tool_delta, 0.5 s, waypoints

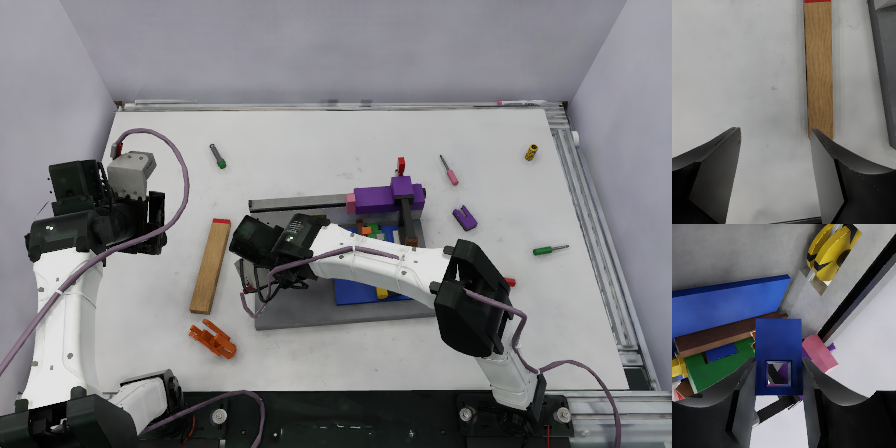R -32 817 450, 3 83 55, -38 -50 78, 32. L -332 752 434, 9 77 63, 99 1 -16, 54. Camera 954, 0 86 52, 100 0 0

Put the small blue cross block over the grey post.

R456507475482509580468 L500500500500500500501
